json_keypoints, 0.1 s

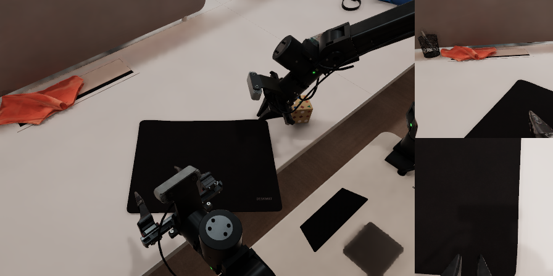R 300 -41 79, 31 44 -84, 82 -57 0, 10. L 246 303 165, 100 1 -6, 1 -100 -1, 87. Camera -59 442 704, 49 -41 -77, -64 -77 0
{"right": {"points": [262.9, -94.1, 179.3, 288.1, -32.2, 78.5, 312.5, -49.2, 78.6]}, "left": {"points": [126.6, 302.6, 172.8, 246.7, 249.8, 164.8, 245.9, 357.2, 165.7]}}

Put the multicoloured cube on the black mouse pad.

{"right": {"points": [256.8, -114.1, 199.1, 264.6, -40.0, 98.3, 324.1, -81.3, 98.5]}, "left": {"points": [126.6, 302.6, 172.9, 246.7, 249.8, 165.0, 245.9, 357.2, 165.9]}}
